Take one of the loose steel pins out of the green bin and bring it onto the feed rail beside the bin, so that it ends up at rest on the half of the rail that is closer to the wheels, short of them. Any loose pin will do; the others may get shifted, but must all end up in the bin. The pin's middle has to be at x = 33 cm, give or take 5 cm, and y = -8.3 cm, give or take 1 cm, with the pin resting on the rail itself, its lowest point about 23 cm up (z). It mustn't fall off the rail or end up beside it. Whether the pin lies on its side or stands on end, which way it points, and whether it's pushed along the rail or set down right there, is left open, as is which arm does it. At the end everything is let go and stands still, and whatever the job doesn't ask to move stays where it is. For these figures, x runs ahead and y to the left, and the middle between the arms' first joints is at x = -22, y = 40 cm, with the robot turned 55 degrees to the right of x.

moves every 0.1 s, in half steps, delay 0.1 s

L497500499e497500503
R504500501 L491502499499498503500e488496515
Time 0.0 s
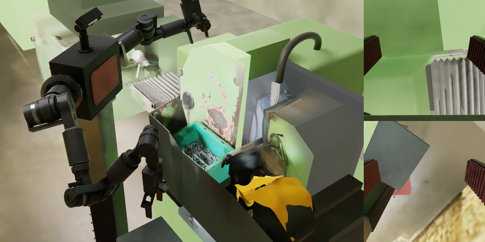C534 R474786517499600500464500407086e423755509 L522718758528595487414519453087e517697807

R504500501 L478504499496498508500e475492530
L467506497495496510500e461486546
L459504493495494510500e448476557
L452500490494494513500e435464561
L448496485492492513500e421454564
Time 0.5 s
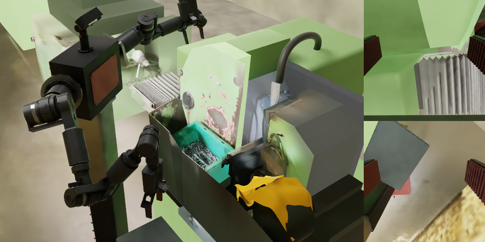C534 R474786517499600500464500407086e423755509 L514719756521596484413511452087e508693816

L444490475492490513500e409438562
L443486465494490513500e400418553
L448482455495488510500e393402540
L454480442494488508500e389388522
L460480429496488506500e390378501
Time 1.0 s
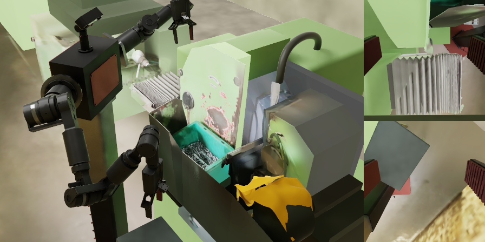C534 R474786517499600500464500407086e423755509 L500715745511597477416497446087e485674828

L469482418497488503500e396368477
L478490408499490503500e402362452
L487500398501492502500e413362427
L494510394502492499500e424366406
L500524392503494497500e436378387
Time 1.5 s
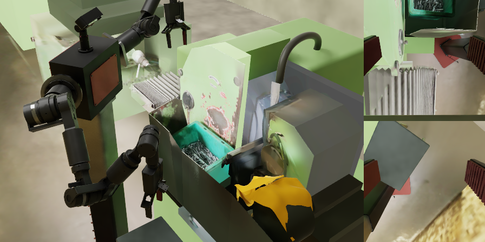C534 R474786517499600500464500407086e423755509 L492712721510596474419492441087e461642818

L505538394505498496500e448390372
L508550397506498498500e461404361
L509560406506498498500e473422359
L509568416507500495500e483440362
L506572428507502495500e489456368
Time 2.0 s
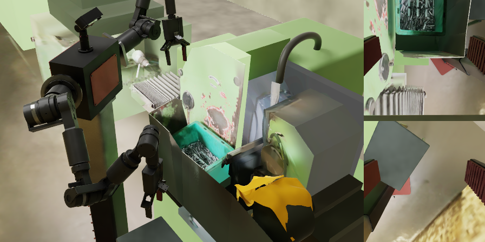C534 R474786517499600500464500407086e423755509 L493723693512596476420496441087e450617786

L504570439508504497500e493470379
L502564451506502498500e497480395
L500556464504502499500e498490416
L500542477e499494439
L502524487e502498463
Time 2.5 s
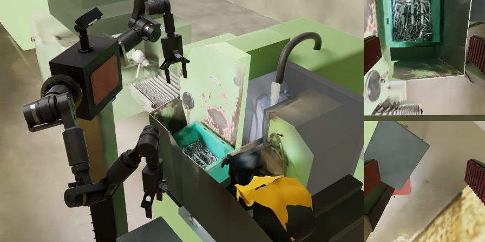C534 R474786517499600500464500407086e423755509 L493738679513597479418499443087e449611761

L503510497e502500482
hold
hold
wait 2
L508514497502500499484
L513530495499500498484
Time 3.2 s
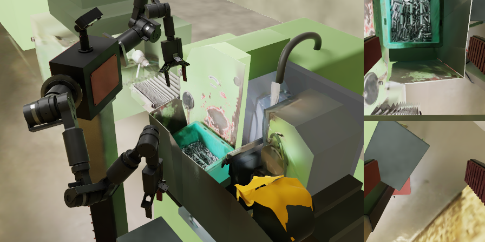C534 R474786517499600500464500407086e423755509 L493741678513597479418499443085e450611756

L521552495499500498479e544502474
L526566495499500498494e561504462
L529586492500502500490
L535600490498500501492
L535608492499500498487
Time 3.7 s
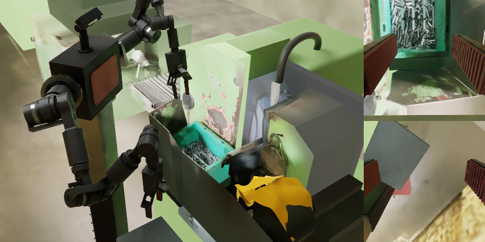C534 R474786517499600500464500407086e423755509 L499757674515596477418499443056e460612745

L533610492499500498493
L531610493500500500487e564546394
L530610496500500500493e563558395
L528612494499500498488
L527612493500498500493
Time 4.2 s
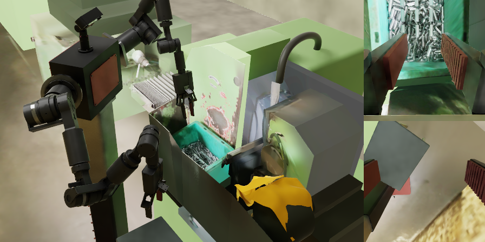C534 R474786517499600500464500407086e423755509 L508784671516596475417499444036e474623719

L523612494500500500493
L523612494e533596401
L520614497e523604403
L516616497504506499500
L511600496
